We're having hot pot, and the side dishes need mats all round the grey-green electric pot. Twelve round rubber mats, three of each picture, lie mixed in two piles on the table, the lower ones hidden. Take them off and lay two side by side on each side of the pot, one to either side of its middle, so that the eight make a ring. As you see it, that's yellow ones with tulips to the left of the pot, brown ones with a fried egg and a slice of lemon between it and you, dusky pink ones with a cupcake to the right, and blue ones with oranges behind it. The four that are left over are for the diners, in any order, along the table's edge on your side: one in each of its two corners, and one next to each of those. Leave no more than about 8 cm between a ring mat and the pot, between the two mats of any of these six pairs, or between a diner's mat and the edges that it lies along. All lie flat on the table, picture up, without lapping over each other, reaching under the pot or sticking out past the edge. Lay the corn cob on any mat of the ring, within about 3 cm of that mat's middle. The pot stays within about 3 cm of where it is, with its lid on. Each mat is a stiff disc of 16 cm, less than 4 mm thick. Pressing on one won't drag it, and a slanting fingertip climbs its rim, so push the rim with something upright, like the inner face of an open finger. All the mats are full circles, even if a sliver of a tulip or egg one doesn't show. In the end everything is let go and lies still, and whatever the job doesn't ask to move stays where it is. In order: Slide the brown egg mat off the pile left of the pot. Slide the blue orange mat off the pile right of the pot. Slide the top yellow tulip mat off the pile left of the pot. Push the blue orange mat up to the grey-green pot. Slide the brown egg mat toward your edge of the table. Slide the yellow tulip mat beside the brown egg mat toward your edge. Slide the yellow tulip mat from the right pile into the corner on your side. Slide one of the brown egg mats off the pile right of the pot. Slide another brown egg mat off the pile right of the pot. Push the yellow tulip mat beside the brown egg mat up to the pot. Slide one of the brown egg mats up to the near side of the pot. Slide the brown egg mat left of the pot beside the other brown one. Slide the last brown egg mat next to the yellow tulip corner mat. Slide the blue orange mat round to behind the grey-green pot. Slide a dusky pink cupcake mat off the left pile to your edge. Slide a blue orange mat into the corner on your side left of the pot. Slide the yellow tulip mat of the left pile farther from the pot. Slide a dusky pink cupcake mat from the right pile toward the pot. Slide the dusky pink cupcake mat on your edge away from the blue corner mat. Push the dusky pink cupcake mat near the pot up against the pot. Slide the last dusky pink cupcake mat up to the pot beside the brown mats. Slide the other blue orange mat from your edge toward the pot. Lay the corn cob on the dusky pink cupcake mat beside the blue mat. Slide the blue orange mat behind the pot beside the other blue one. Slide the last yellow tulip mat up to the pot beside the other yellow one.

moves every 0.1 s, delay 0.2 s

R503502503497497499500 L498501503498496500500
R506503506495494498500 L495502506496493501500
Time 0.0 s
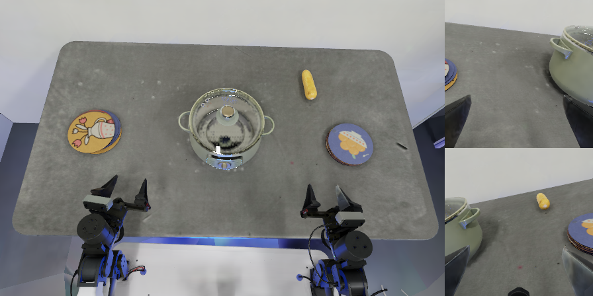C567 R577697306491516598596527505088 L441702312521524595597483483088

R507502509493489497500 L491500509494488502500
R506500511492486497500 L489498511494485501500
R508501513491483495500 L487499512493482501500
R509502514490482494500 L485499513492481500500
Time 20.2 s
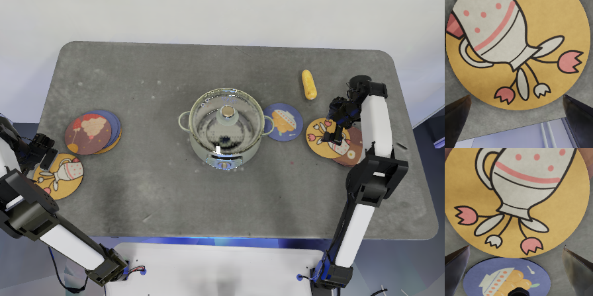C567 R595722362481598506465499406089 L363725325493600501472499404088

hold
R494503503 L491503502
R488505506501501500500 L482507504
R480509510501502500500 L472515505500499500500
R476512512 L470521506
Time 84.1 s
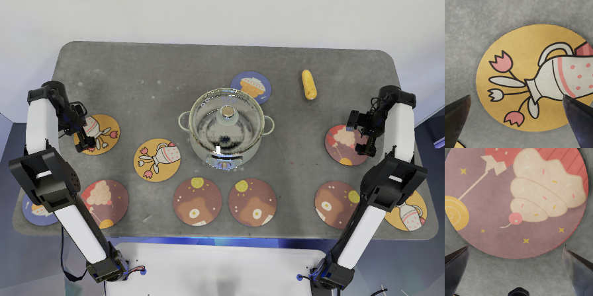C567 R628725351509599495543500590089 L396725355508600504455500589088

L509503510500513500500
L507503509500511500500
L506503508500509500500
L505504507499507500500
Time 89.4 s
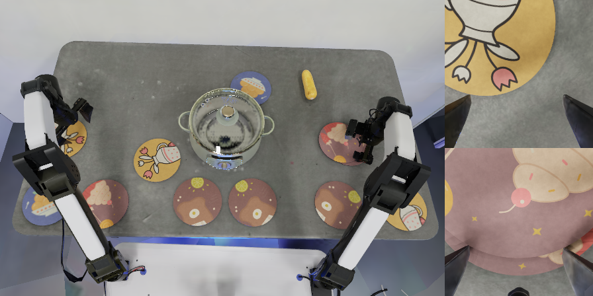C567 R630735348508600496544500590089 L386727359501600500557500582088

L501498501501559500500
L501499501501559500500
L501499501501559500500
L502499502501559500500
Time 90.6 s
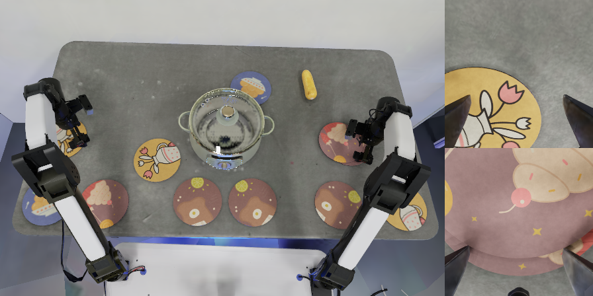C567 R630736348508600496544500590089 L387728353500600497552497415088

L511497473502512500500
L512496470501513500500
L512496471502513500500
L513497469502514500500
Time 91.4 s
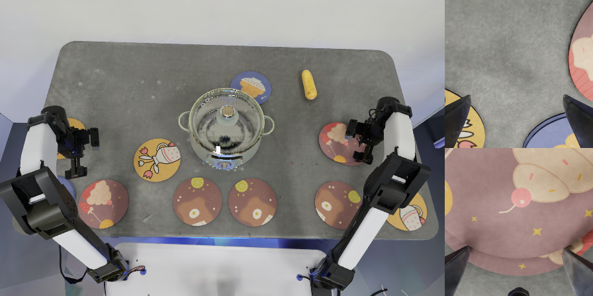C567 R630736348508600496544500590089 L394727330497600497521498402088

L512498470502514500500
L512498470502513499500
L512497473501512499500
L508498485501508499500
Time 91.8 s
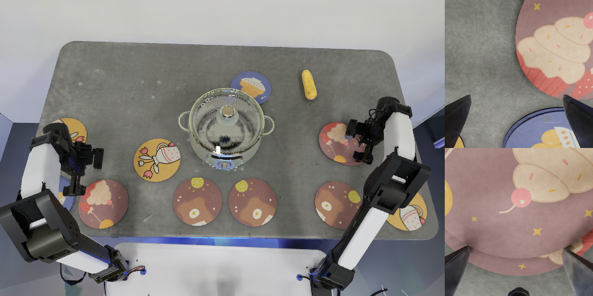C567 R630736348508600496544500590089 L398726317495600498503498400088

L507499487502506499500
L507499486502506499500
L508497486502506499500
L507498489502505499500
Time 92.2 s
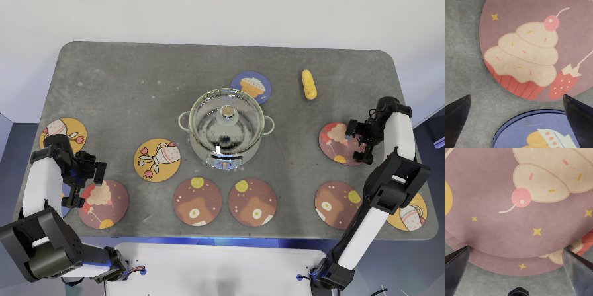C567 R630736348508600496544500590089 L400726309494600499492498400088

L506498491501504499500
L505499492501503499500
L505499492501503499500
L505499492501503499500
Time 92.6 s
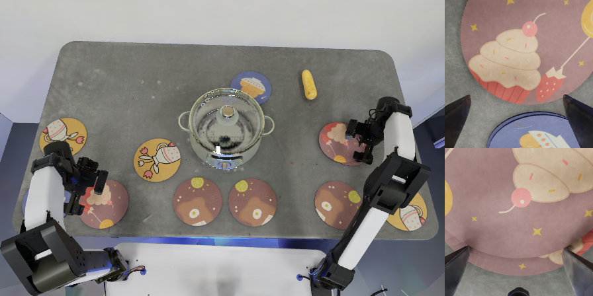C567 R630736348508600496544500590089 L401726305493600499486498401088

L505498493502502499500
L505498494502502499500
L504499497
L503499499
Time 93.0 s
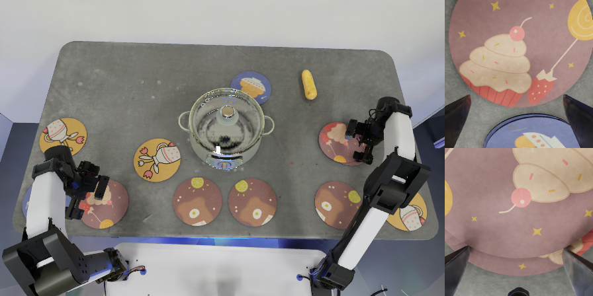C567 R630736348508600496544500590089 L402726302493600500482498402088

L503499500
L503499499
L503499499
L502499500
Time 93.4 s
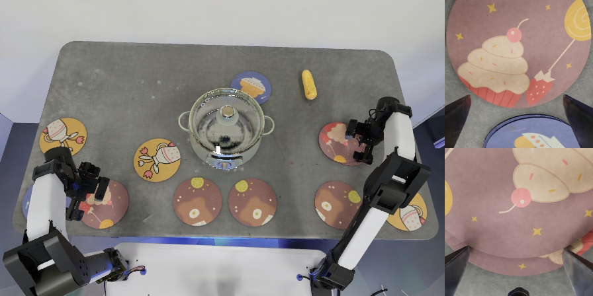C567 R630736348508600496544500590089 L402726302492600500481499402088

L502500500
hold
hold
hold
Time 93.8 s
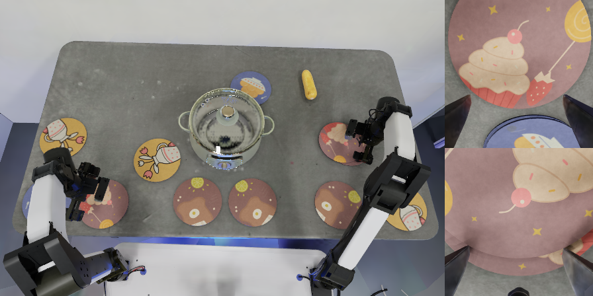C567 R630736348508600496544500590089 L403726302493600501481500402088

hold
R493500504 L491503500500499500500
R486501507500499501500 L482507501
R475501512501499503500 L473513503500498500500
R470501514502499504500 L468516505
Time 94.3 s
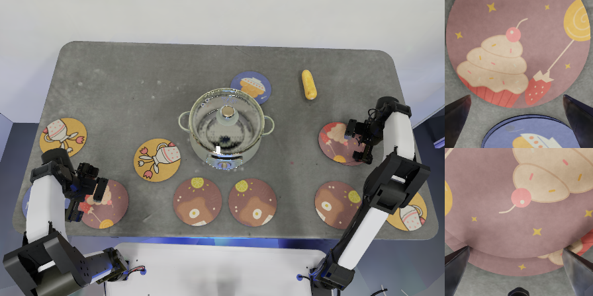C567 R629736349509600496544500590089 L401726301494600501483500402088

R476501511501500504500 L476512505
R473501512501501504500 L485511505
R468501513501501505500 L490513504500500501500
R468501513502501505500 L492512503
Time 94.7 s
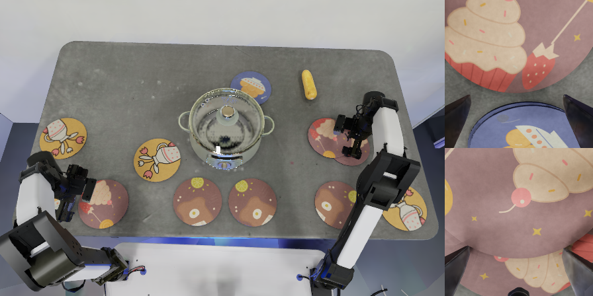C567 R620736354507600497542499591089 L392732302494600500485500401088

R466501513502501505500 L497509500
R467501514502503505500 L501507499
R472501512501504504500 L507505499
R476501509501504504500 L512503499
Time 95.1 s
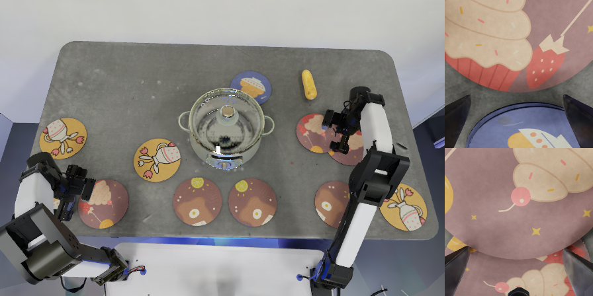C567 R610736359504600499542499591089 L390735303494600501485500401088

R485502506501503504500 L520501499500501502500
R490503504501502503500 L526500498501502503500
R491503504500502502500 L530501497
R490503504500502502500 L528501496499500500500
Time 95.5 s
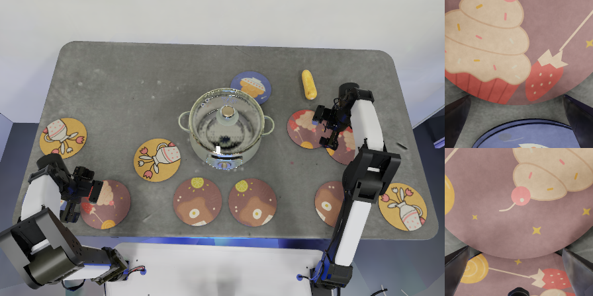C567 R603736362501600500545499589089 L396736302493600501482500402088

R486503505501503503500 L522501497
R485500506501504503500 L517501496
R479500509501507503500 L510501497
R473500510501509503500 L504500499
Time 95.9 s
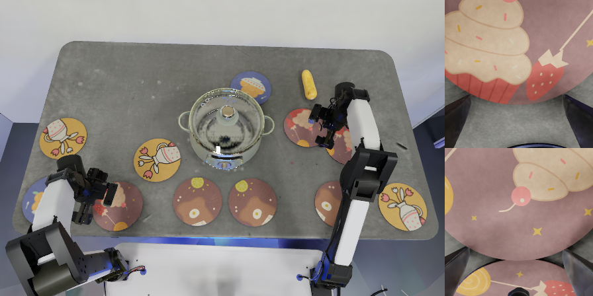C567 R599737363500600500547500588089 L405736301492600501481500402088

R469500511502512504500 L502493499
R469500510502514504500 L501485499
R475500509502513503500 L499476500
R480500508501512503500 L497471501
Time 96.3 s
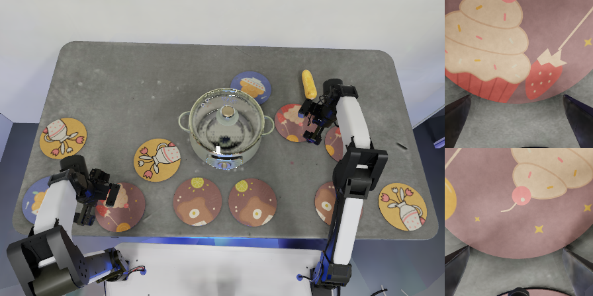C567 R589737367497600502556500583089 L407735300492600501481499402088

R487500506501509502500 L489481499500495499500
R492500504501508501500 L482492497500490499500
R496500503501505501500 L474498496499485499500
R499500503 L469498497500482499500
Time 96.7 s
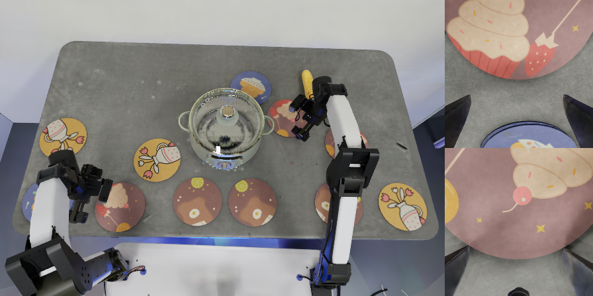C567 R582737369495600504566500575089 L404726300492600501486500401088

R501492502 L466498497500480499500
R501484501 L466498497501480499500
R502475500 L466499497501480500500
R503469498 L466499497500479500500
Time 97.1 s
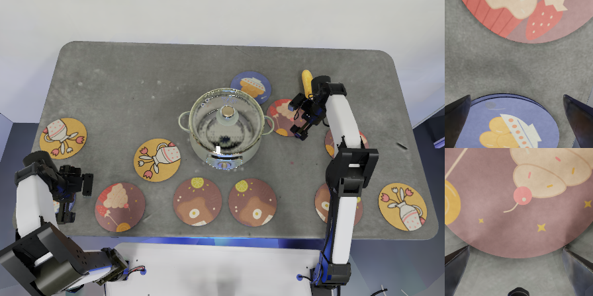C567 R581735370495600505568500573089 L392726299494600499510500400088

R511479495498495499500 L465498498500479499500
R519492492497490498500 L465498497500479499500
R528501490496484497500 L467499496501480499500
R533502490497481495500 L468500496501480499500
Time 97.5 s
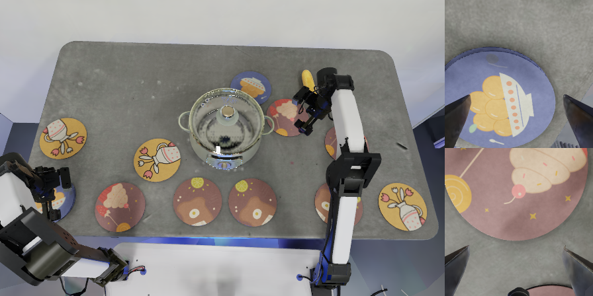C567 R583726369495600505566499576089 L378725298494600498536500407088

R535500491498479494500 L472500498500482499500
R534498491498478494500 L475500498500484500500
R534495492499477494500 L482500498500488500500
R535495492498477494500 L486500499500491499500
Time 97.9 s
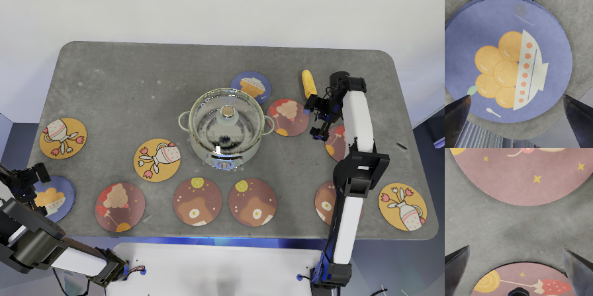C567 R594728365499600500547501588089 L366724297496600497557500418088

R535496493499477493500 L493501500500495499500
R535496492499478493500 L497502500
R534496494500478493500 L499502501
R535495494501478494500
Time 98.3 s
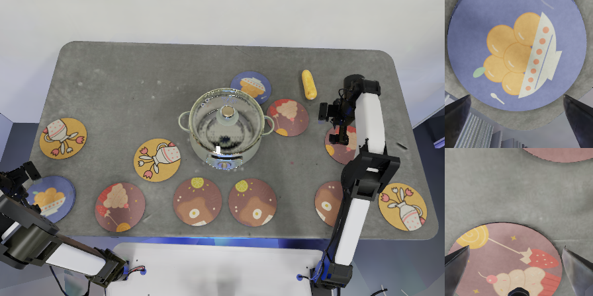C567 R606727361505600498521501598089 L362724297496600497564500423088

R523496497501485496500 L499501501
R521496498501487496500 L499501501
R520497497501486495500
R521496496501486495500
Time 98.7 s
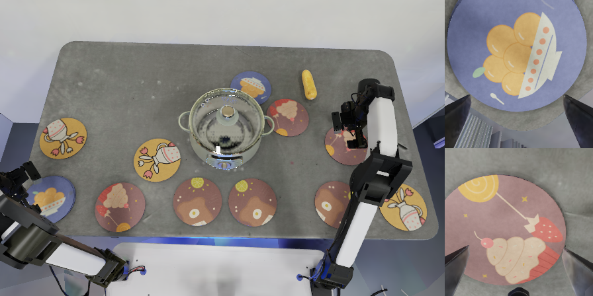C567 R616727359511599500499501600089 L362724297496600497564500424088

R521495497501489495500
R516496498501491496500
R513496498501492497500
R512496498501493498500
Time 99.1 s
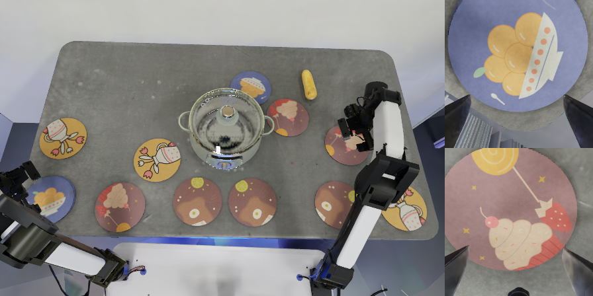C567 R622726357515599502483500599089 L362724297496600497565500424088

R510496499500495498500
R509497499500496498500
R509497498501495498500
R511497497501495497500
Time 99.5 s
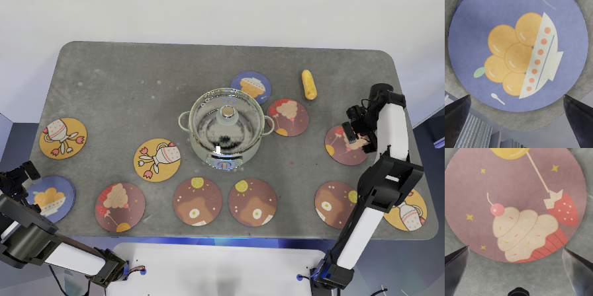C567 R625726357516599504476500597089 L362724297496600497565500424088

R509496499501497498500
R505496500
R503497500
R503497500
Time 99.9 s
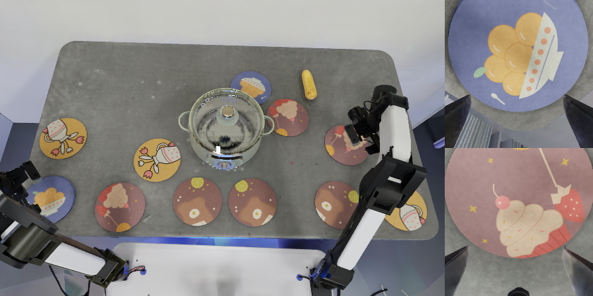C567 R628726356517598505471500596089 L362724297496600497565500424088

R503497499
R503497500
R502497500
R502498499
hold
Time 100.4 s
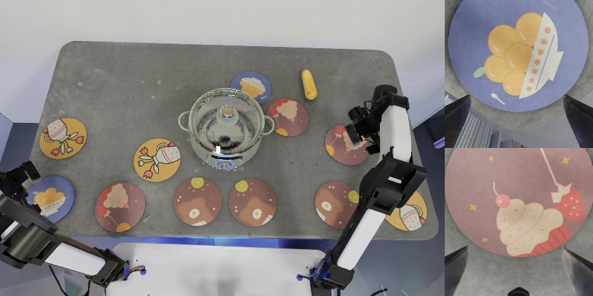C567 R628726356517598506471499596089 L362724297496600497565500424088

hold
hold
hold
hold
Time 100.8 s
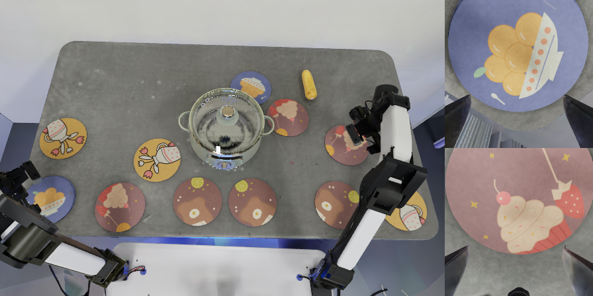C567 R628725356518598506471500596089 L362724297496600497565500424088

R508503504 L493504494
R516507508 L486507487
R525515511499499500500 L479513481
R527521511 L475516480
R520517509 L480514485
R511517506 L487514491500503501500
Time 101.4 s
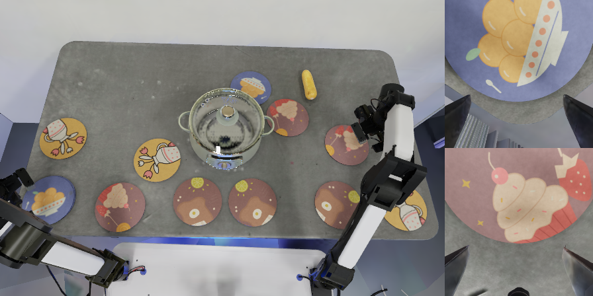C567 R636728359518598506471500596089 L356728292497600497566499425088

R506518505500498501500 L490517494500503501500
R501517504 L496515497
R498512501 L501509500
R489507498 L504503504
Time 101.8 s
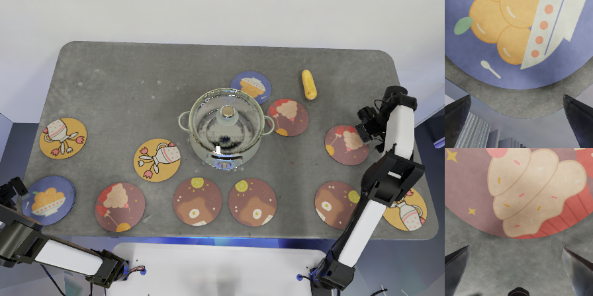C567 R641734361518598505470501595089 L351734288497600497565500424088

R482503497 L506502506
R471502494500499503500 L508501507
R464502491499498505500 L508500507
R471502493499498505500 L505498505
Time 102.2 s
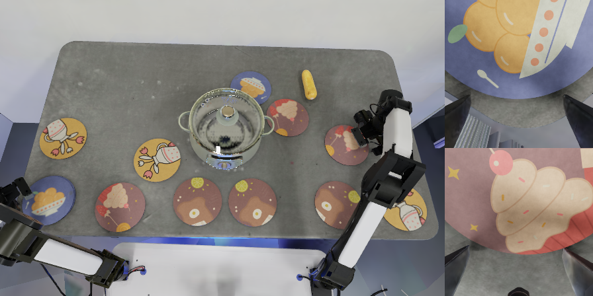C567 R637736359518598505469501595089 L352736289497600497564499423088

R472502492500499505500 L504498505
R468503489500500505500 L506499506
R460503486499500506500 L507499507
R471502493500500504500 L506499505
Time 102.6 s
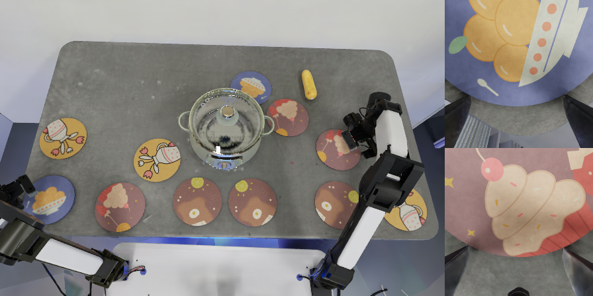C567 R627736355514599504466501594089 L354736291497600496564499424088

R473502493500501504500 L506500504500501501500
R470502489500503503500 L507500505
R460502485499503504500 L507500506
R469502491500502504500 L506500505
